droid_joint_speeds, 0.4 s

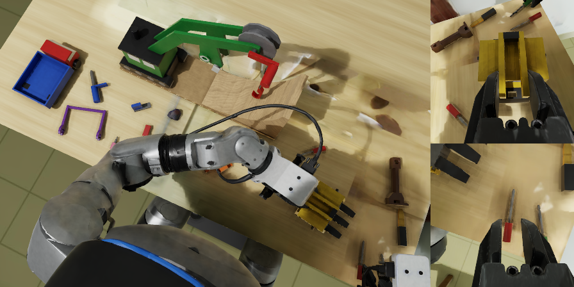R joints 54 -71 -15 -19 52 18 20, 144 -307 57, 52 17 -84, 35 -94 2, 20. L joints -40 14 -52 -1 -11 31 -45, 210 -142 97, -8 -87 -48, -98 16 -12, 28. Camera 107 -5 712, 19 9 -98, 43 -90 0

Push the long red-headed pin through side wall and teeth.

[0.09, 0.12, -0.02, 0.01, 0.05, 0.00, -0.07, 0.76, 0.00, 0.00, 0.00, 0.00, 0.00, 0.00, 0.00, 0.79]
